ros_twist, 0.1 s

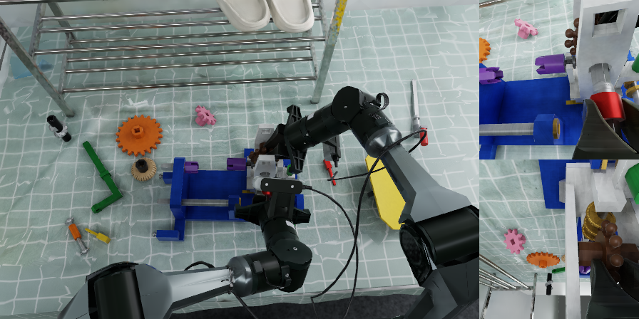R 363 -81 146, 5 60 -80, -100 7 -1, 19. L 275 -63 127, 77 8 -64, -7 -98 -20, 25. Camera -8 -1 899, 43 -1 -90, -5 -100 -1

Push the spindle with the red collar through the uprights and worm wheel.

right_twist: {linear: {x: -0.034, y: -0.140, z: 0.133}, angular: {x: -0.13, y: -0.26, z: 0.21}}
right_gripper: {position: 0.018}
left_twist: {linear: {x: 0.000, y: 0.000, z: 0.000}, angular: {x: 0.00, y: 0.00, z: 0.00}}
left_gripper: {position: 0.000}
